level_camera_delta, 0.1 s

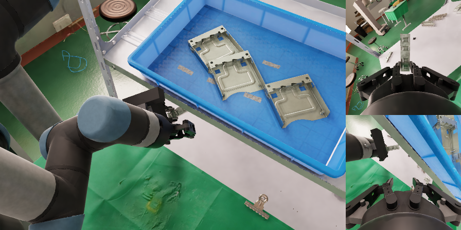R 13 608 380, 46 81 37, 87 -48 -2, 59. L -5 801 592, 60 61 52, 35 38 -85, 28. Camera 846, 0 80 59, 100 0 0

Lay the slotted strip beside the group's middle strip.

R508517499502490496500 L511497488508518504472
